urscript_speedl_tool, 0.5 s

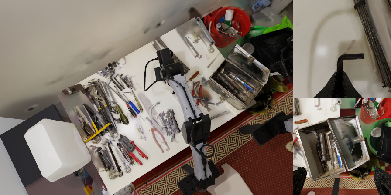R 535 726 289, -24 90 36, 85 1 53, 94. L 87 975 313, -6 96 26, 99 1 16, 7. Camera 1032, 0 98 19, 100 0 0

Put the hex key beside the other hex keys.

speedl(in_tool([0.000, 0.000, 0.000, 0.00, 0.00, 0.00]), a=5) # right
rq_move(0) # right
speedl(in_tool([0.009, -0.208, 0.101, 0.29, 0.24, -0.64]), a=5) # left
rq_move(255) # left
